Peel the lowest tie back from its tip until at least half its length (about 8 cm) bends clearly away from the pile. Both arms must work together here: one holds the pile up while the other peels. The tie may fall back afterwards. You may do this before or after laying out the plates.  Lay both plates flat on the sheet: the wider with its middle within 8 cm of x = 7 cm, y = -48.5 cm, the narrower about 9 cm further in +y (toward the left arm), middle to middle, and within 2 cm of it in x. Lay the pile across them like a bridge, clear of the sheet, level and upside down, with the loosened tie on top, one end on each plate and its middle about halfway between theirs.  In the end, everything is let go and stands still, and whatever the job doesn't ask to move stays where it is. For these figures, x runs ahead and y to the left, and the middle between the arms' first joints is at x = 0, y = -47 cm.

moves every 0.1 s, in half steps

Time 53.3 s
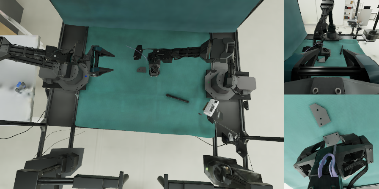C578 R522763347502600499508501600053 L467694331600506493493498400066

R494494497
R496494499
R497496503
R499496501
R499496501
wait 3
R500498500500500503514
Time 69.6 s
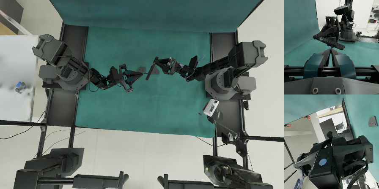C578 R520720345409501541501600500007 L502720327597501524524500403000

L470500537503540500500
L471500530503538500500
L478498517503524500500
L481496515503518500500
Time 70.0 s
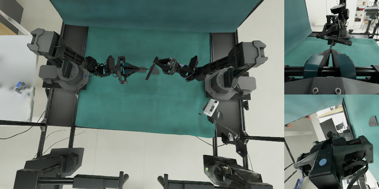C578 R520720345409501541501600500007 L499720333600502508508501400000

L480496509501518499500
L481496517500516497500
L485496516500510497500
L486496509501508499500
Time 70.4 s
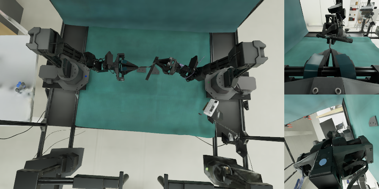C578 R520720345409501541501600500007 L496721336600502499499501400000

L489492506500506497500
L487492510499506499500
L486496512
L488496513499504499500
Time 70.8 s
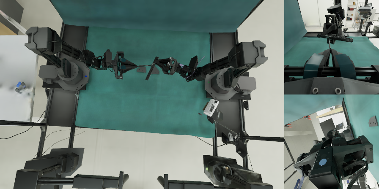C578 R520720345409501541501600500007 L494720337600502495495501400000

L490496507
L493494502
L494496500
L496494499
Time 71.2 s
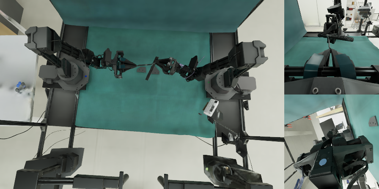C578 R520720345409501541501600500007 L494720338600502494494501400000

L496494499
L496494499
L497496500
hold
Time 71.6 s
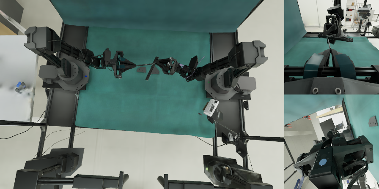C578 R520720345409501541501600500007 L493720338600501494494500400000

hold
hold
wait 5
L501502496500500500536
L501502493500500500536
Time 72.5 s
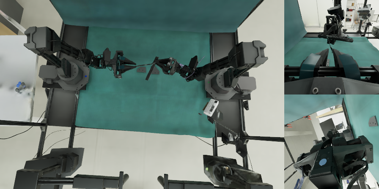C578 R520720345409501541501600500007 L493720338600501495495500400020

L503500486500502500525
L504502479501502501506
R500502500541500481494 L523514494503512500500
R499500499581500464494 L540526510501522501500
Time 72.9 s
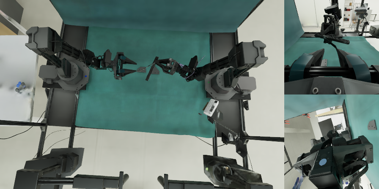C578 R520721345409502541509598515007 L495721336599502490490500401035

R500500500605500454494 L553528531501524499500
R500496500611500454494 L557528536501526499500
R500496500611500454494 L557530530501530499500
R500496500609500452494 L557530527501530499500
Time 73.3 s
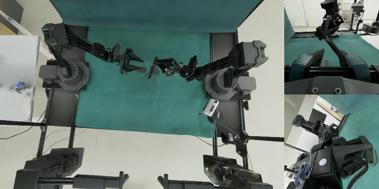C578 R520721345409501541534558574007 L504727342597502474474499403035

R500498500609500452494 L556530529501530499500
R500496500604500455494 L553528529503528497500
R500496500567500470494 L539518520503520497500
R499496501528500488494 L535506506503510497500
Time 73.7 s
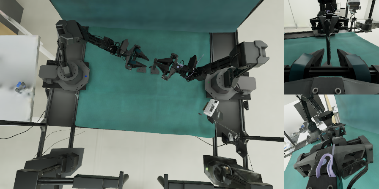C578 R520721345409502541541503591007 L510732346592501461461498408035

R500496500507500498494 L538498489
R499496499 L539496485
R500496500 L535496481
L529496487
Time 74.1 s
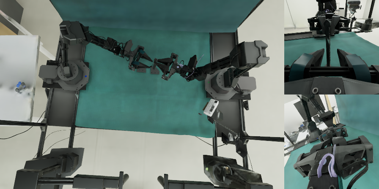C578 R520720345409502541541500591007 L516732344591501459459499409035

L528494491
L525496491
L522494491
L521494492
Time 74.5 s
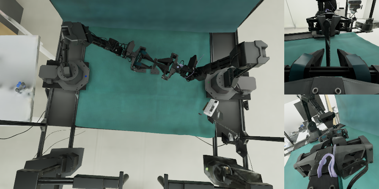C578 R520720345409501541541500591007 L518732343591501460460499409035

L518494493
L517492494
L515494495
L513494495
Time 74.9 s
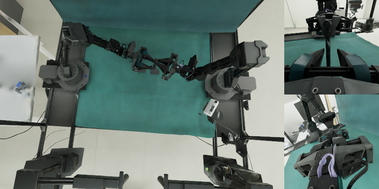C578 R520720345409501541541500591007 L520732343591501460460499409035

L510494496
L508494497501500499465
L508494497501500499465
L508494497501500499479
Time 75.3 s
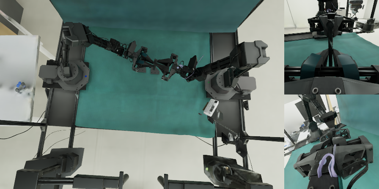C578 R520720344408501540540500592007 L520732343592501460460499408008

R500500506 L504496493500500500493
R500500506 L504496496500500500493
R500500506 L503496494501500499493
R500500506 L501496493
R499498504 L503496494
R499498504 L503496494
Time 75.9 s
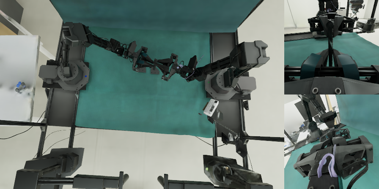C578 R520720344409501541541500591007 L521732343592502461461499408008

R499498504 L503494494
R499498504 L503496494
R499498504 L503496494
L501496496
L500496494
L500496494
L500496494
L501496496
L500496494
L500496494
R500500503500500500516 L500496494
